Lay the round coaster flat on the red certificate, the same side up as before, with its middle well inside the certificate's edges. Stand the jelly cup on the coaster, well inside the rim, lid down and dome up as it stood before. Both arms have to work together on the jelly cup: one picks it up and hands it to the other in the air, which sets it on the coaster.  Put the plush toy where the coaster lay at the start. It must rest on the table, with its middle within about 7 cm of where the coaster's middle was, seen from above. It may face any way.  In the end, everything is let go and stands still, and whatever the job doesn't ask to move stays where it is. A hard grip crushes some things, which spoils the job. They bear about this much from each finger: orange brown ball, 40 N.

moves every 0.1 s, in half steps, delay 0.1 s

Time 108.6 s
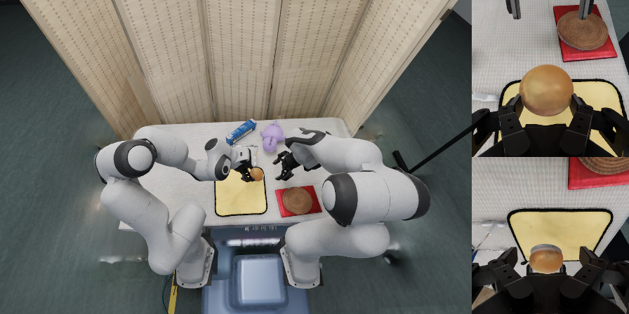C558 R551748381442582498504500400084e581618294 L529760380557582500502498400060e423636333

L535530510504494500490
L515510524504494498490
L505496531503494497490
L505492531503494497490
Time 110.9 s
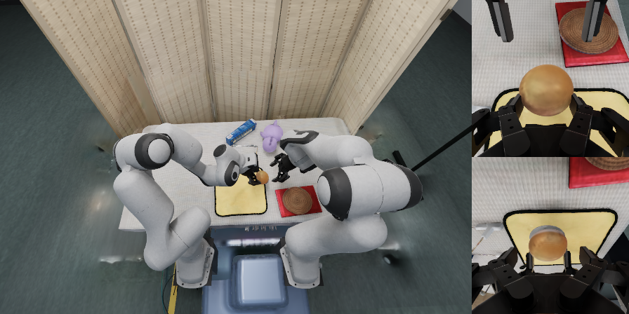C558 R546755380444582497503498400084e578618301 L533764381556582503504501400060e431637339

R469536505
R473528508506498504500
R477522508506498504500
R480518509506498504500
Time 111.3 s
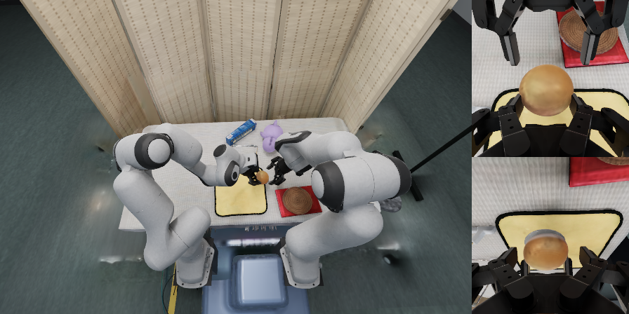C558 R543760380444583496503498400084e576619306 L533764381557582503504500400060e431637340

R480518509
R480518509
R482516508
R484514508
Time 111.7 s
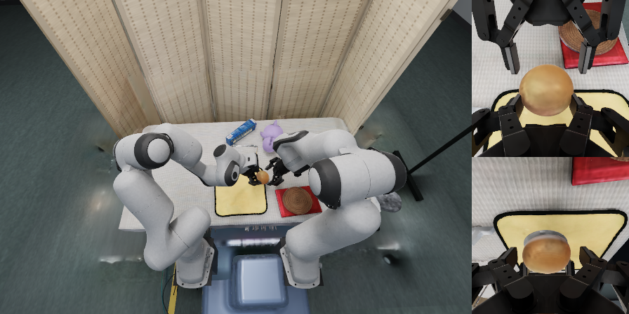C558 R542762380443582496503498400084e575619308 L533764381557582503504500400060e431637340

R485512507
R488508508
R490504507
R490502507
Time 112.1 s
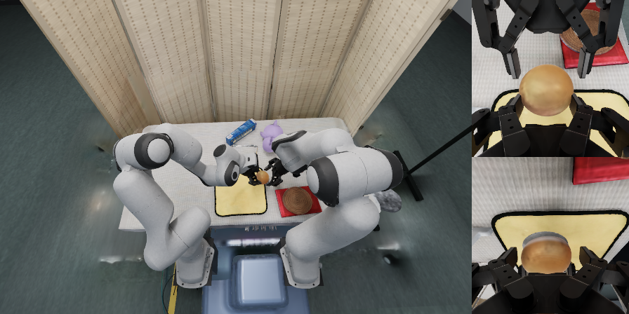C558 R541763380443582496504498400084e574620310 L533764381557582503504500400060e431637340

R490502507
R490502507
R494502505
R497502503
